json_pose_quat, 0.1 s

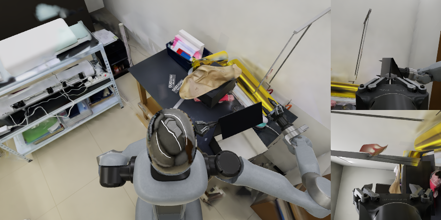R 409 -596 277, 94 34 0, 3 -9 -100, 90. L 275 -276 301, 25 -96 15, -96 -22 17, 4. Camera -198 20 1214, 53 -2 -85, -4 -100 -1
{"right": {"position": [0.409, -0.596, 0.277], "rotation": [0.559, -0.599, 0.376, -0.434], "gripper": 0.090}, "left": {"position": [0.275, -0.276, 0.301], "rotation": [0.516, 0.549, -0.352, 0.556], "gripper": 0.004}}

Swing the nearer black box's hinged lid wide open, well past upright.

{"left": {"position": [0.280, -0.273, 0.303], "rotation": [0.517, 0.554, -0.349, 0.551], "gripper": 0.000}}
